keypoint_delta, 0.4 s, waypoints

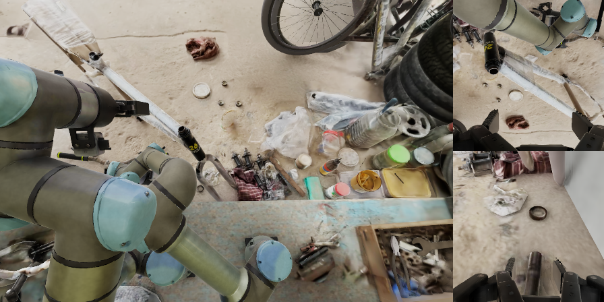R -247 1105 260, 74 67 -5, -7 0 -100, 50. L -235 443 284, 1 87 49, -100 3 -3, 88. Camera 1135, 3 93 38, 100 -3 0

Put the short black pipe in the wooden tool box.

R504513500501500504500500495 L500500500
